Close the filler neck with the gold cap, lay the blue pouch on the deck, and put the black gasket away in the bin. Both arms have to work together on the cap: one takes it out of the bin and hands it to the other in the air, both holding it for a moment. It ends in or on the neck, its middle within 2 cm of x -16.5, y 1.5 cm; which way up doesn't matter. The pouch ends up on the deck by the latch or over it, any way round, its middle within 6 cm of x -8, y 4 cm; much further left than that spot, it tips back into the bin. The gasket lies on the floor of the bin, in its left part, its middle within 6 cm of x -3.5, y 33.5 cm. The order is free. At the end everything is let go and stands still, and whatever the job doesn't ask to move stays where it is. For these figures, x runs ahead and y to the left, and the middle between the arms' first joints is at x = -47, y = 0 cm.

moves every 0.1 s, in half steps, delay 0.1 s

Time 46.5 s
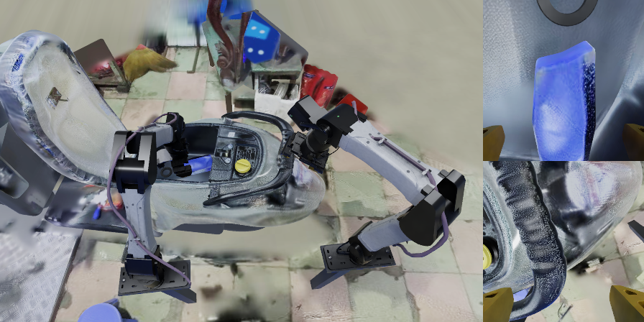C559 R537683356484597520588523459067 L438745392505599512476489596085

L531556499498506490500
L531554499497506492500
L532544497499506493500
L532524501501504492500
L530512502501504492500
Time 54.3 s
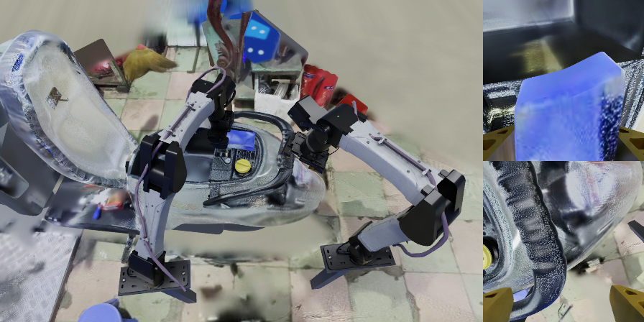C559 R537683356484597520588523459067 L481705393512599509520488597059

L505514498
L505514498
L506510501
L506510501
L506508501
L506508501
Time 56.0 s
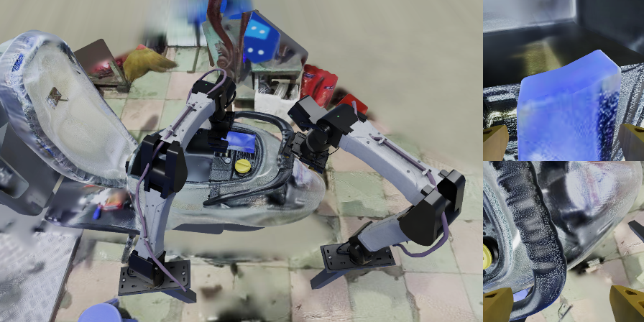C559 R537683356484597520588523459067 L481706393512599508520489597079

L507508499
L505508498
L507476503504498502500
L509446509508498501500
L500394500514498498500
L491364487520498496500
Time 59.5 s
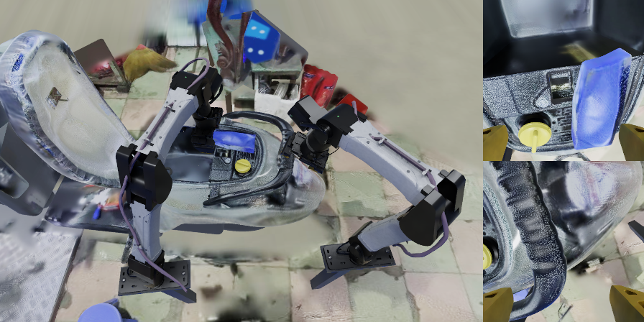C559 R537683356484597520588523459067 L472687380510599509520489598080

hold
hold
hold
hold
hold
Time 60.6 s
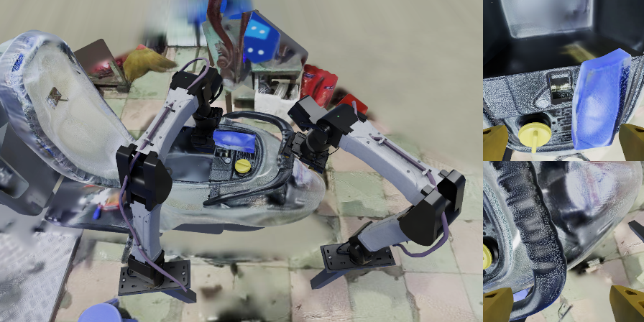C559 R537683356484597520588523459067 L472687380510599509520489597080

done
